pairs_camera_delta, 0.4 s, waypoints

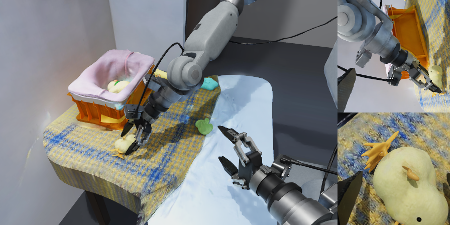R -141 102 756, -61 72 33, -33 -61 72, 82. L 118 71 551, -45 -45 77, 13 82 55, 88. Camera 601, 0 -76 -65

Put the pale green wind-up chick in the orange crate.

R: position x=-1 y=+2 z=+3 rotation rx=+0.1 ry=+0.2 rz=+0.1 grip=-68 | L: position x=+0 y=+0 z=+0 rotation rx=-0.1 ry=+0.1 rz=+0.2 grip=+1
